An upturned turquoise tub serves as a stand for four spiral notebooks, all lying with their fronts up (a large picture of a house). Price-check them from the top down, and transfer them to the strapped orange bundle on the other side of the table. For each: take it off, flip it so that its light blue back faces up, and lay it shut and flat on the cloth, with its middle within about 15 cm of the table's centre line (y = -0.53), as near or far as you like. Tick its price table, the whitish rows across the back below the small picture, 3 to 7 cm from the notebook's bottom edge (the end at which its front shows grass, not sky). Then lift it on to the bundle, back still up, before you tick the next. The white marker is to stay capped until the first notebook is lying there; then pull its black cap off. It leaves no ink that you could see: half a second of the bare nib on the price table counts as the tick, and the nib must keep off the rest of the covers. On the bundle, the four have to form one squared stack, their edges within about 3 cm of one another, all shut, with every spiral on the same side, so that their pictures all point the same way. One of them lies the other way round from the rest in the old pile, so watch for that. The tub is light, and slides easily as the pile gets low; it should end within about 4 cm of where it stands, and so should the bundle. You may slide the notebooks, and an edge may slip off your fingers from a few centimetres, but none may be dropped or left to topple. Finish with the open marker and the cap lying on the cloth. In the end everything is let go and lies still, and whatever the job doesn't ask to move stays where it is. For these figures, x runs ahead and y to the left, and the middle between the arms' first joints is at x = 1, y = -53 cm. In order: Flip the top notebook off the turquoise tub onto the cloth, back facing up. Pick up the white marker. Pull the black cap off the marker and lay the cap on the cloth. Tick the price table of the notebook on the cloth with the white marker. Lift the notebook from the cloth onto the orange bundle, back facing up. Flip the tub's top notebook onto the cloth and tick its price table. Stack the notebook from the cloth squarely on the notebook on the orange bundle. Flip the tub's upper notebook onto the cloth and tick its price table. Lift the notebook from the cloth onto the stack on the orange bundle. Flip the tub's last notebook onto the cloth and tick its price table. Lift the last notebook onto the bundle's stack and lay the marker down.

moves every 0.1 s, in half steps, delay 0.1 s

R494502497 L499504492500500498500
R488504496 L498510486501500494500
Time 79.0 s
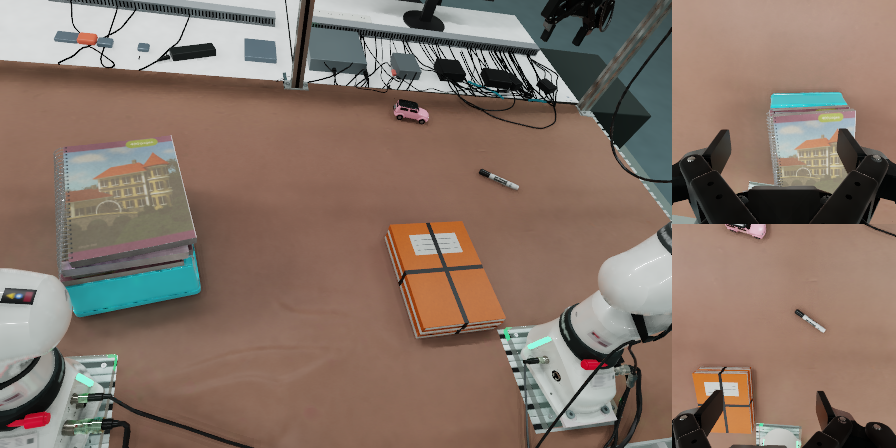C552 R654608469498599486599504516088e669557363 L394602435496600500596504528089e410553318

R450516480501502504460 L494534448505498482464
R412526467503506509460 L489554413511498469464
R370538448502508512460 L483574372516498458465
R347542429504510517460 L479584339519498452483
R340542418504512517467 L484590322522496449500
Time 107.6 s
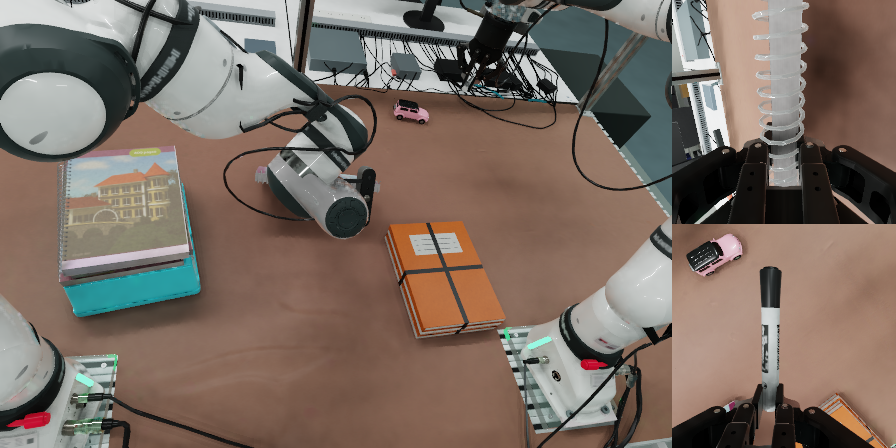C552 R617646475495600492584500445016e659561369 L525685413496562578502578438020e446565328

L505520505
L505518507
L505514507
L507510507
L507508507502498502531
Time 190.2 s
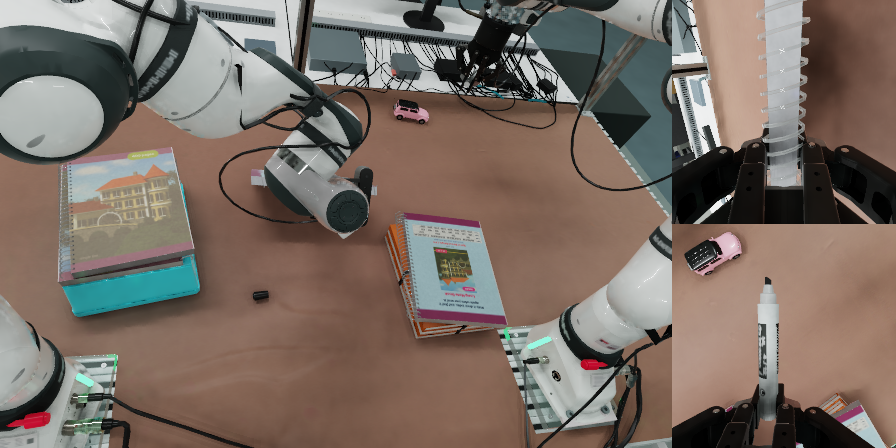C552 R617647475495600492584500445017e658562369 L524684413494565575502576435023e446564326

L531458533511508496490
L521470521509506497490
R497502504 L511486510
R497502504
R497502504 L497506495
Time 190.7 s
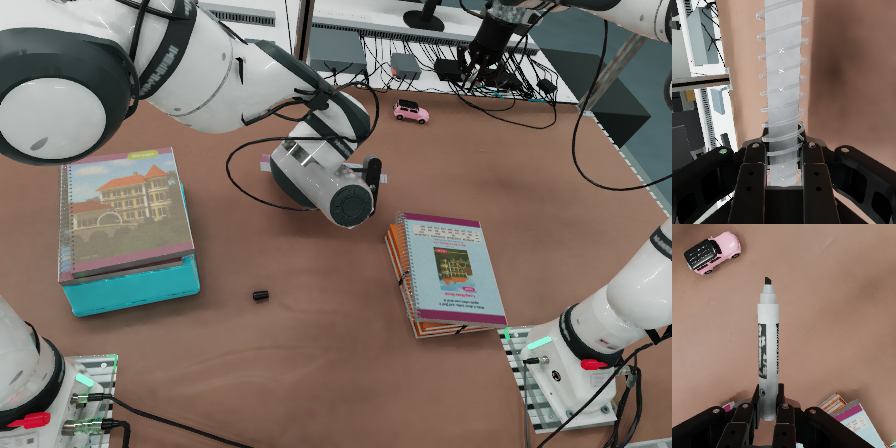C552 R617647475495600492584500445017e658561368 L528678417498561579502579439023e446564326

R497502504 L497506495
R497502504 L497506495
L495506495
L495506495
L497504495
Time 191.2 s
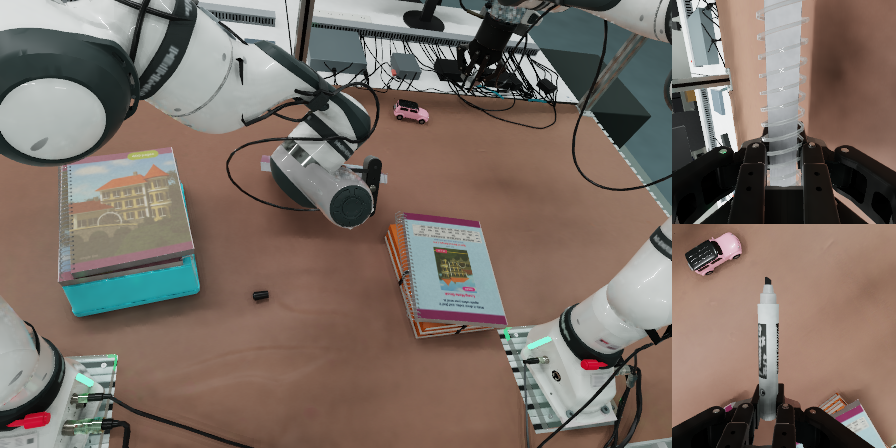C552 R617647475495600492584500445017e658561368 L528679417498561579502579439023e446564326

L496502497
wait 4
L500500500
L500502500
L496516497
L495530495498500500490
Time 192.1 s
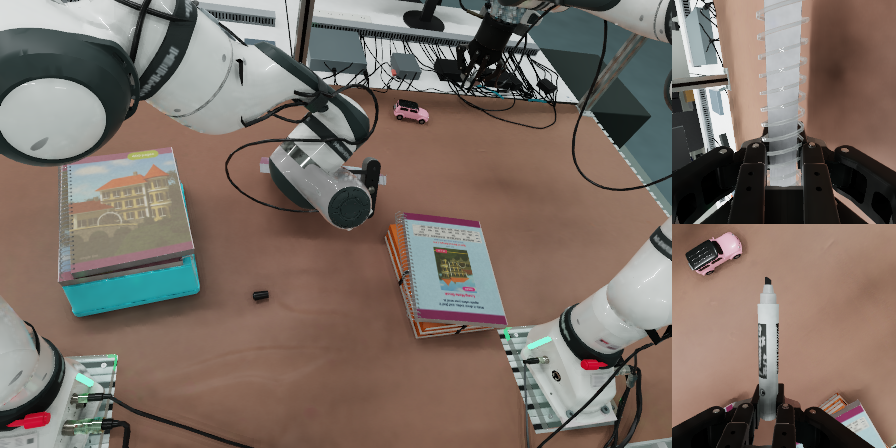C552 R617647475495600492584500445017e658561368 L528679417498561579502579439023e446564327

L495542493
L495550493
L498546498
L502540500
L504532501
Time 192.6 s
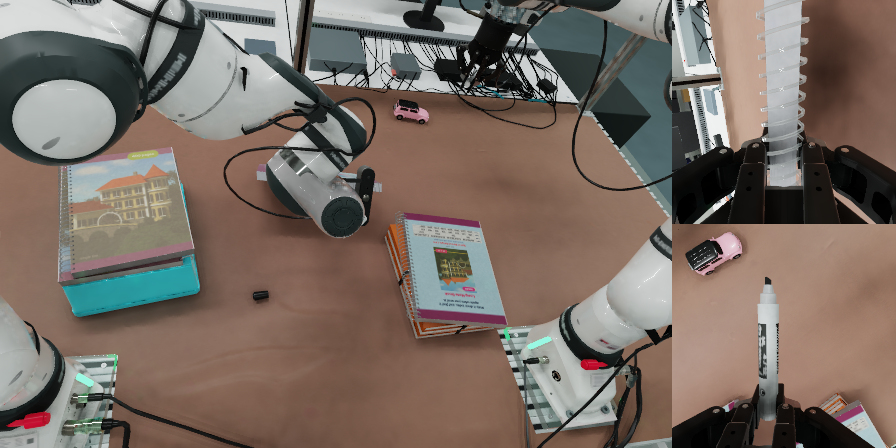C552 R617647475495600492584500445017e658561368 L526686415498562579502579438023e447566328

L506526503
L508520503
L508518503
L510514503
L508512503
